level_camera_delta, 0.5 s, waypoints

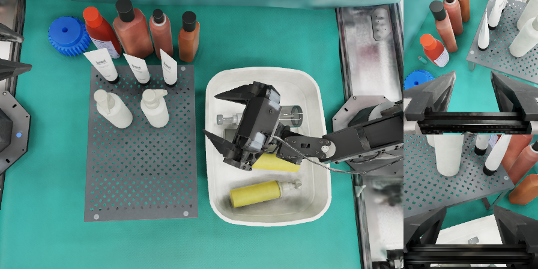R 52 511 134, -75 53 40, 35 -19 92, 65. L -270 414 206, 68 68 27, 36 0 -93, 46. Camera 691, 5 98 18, 100 -5 0

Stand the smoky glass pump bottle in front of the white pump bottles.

R589532523490494431501 L500500500500500500501
